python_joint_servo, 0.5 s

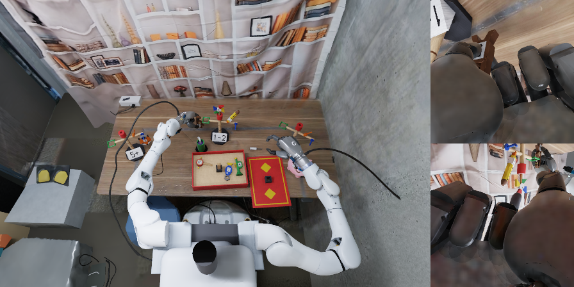R joints -100 -63 34 -110 -4 34 -1, 461 -280 327, 39 65 -65, -86 0 -52, 33, tips -38 -143 234, -37 -184 234, -9 -140 134, 11 -142 126, 27 -153 114. L joints 10 31 46 -68 23 5 -29, 715 96 136, -6 -43 -90, 99 6 -9, 11, tips -35 158 223, -36 177 225, -13 148 138, 9 151 137, 24 157 120. Camera -110 -33 1416, 47 2 -88, 0 -100 -2
right.servo_j([-1.739, -1.104, 0.596, -1.916, -0.061, 0.590, -0.021])
right.gripper.move(0.033)
right.move_thumb(-0.038, -0.143, 0.234)
right.move_index(-0.037, -0.184, 0.234)
right.move_middle(-0.009, -0.140, 0.134)
right.move_ring(0.011, -0.142, 0.126)
right.move_little(0.027, -0.153, 0.114)
left.servo_j([0.168, 0.548, 0.797, -1.194, 0.400, 0.095, -0.502])
left.gripper.move(0.011)
left.move_thumb(-0.035, 0.158, 0.223)
left.move_index(-0.036, 0.177, 0.225)
left.move_middle(-0.013, 0.148, 0.138)
left.move_ring(0.009, 0.151, 0.137)
left.move_little(0.024, 0.157, 0.120)

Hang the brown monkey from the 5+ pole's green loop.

right.gripper.move(0.035)
left.servo_j([0.166, 0.566, 0.787, -1.181, 0.392, 0.072, -0.504])
left.gripper.move(0.000)
